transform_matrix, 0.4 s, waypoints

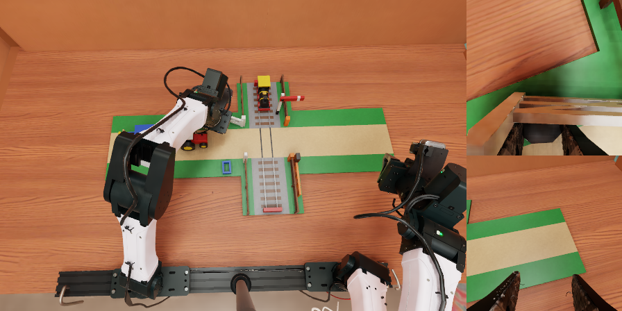R 258 -358 184, 78 -21 -58, -26 -97 0, 43. L 453 77 22, 30 -12 -95, -36 -93 0, 34. Camera 61 35 795, 34 -1 -94, -3 -100 0
right matrix: 0.563 -0.260 0.785 0.258 -0.152 -0.966 -0.210 -0.358 0.813 -0.001 -0.583 0.184; gripper: 0.043
left matrix: 0.884 -0.358 0.300 0.453 -0.339 -0.934 -0.116 0.077 0.321 0.001 -0.947 0.022; gripper: 0.034

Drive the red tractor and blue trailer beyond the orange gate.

right matrix: 0.565 -0.258 0.784 0.259 -0.156 -0.966 -0.205 -0.356 0.810 -0.006 -0.586 0.184
left matrix: 0.881 -0.357 0.312 0.456 -0.336 -0.934 -0.120 0.076 0.334 0.000 -0.943 0.039; gripper: 0.064
